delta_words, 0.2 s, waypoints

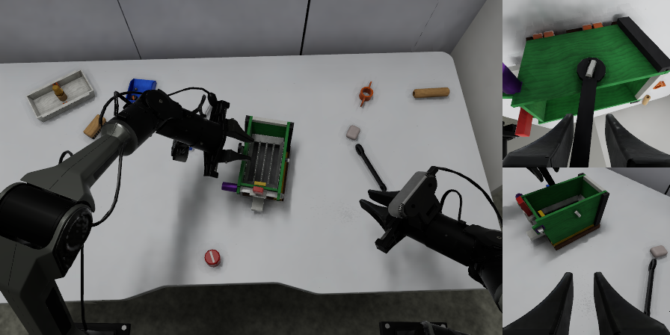R 212 700 238, -62 53 58, 68 0 73, 18. L -19 722 356, 72 69 7, 15 -25 96, 30. Camera 853, -1 92 40, 100 1 0

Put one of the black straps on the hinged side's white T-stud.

L left 6 up 6 away 7 tipnear 8 ccw 8 tipright 4 open 1
